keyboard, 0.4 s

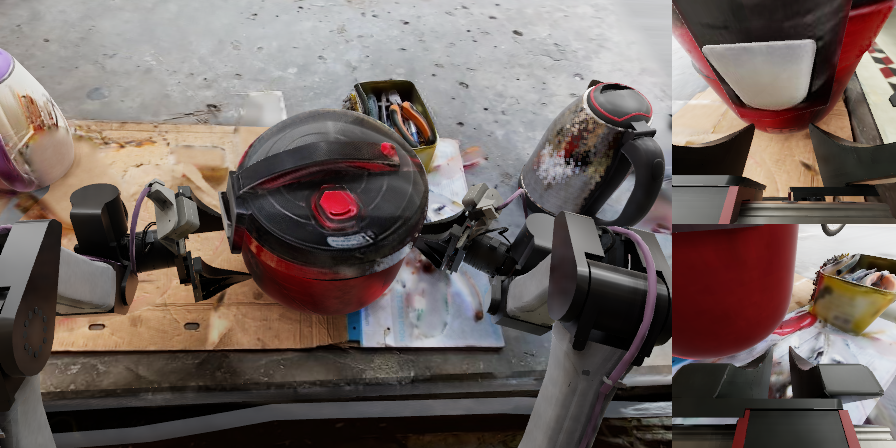R 185 676 468, -83 4 55, 55 2 83, 24. L -104 638 401, 96 7 28, 28 8 -96, 87. Camera 710, 6 81 58, 100 -7 0

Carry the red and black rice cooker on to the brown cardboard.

R> a6 r1 w4 L> d2 f7 w1 k1 l1
